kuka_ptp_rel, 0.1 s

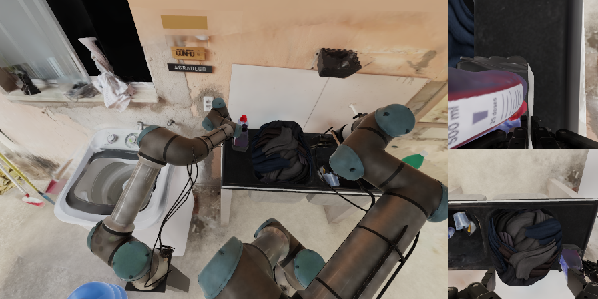R joints 44 -126 110 -94 -69 -42, 376 -369 518, 47 3 -88, 1 100 3, 88. L joints 63 -32 56 -125 -105 -30, 792 -37 94, 3 -31 -95, -2 95 -31, 7. Camera -104 -2 1078, 62 1 -78, 4 -100 2

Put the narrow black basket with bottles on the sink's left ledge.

L: GRIP(0.0)
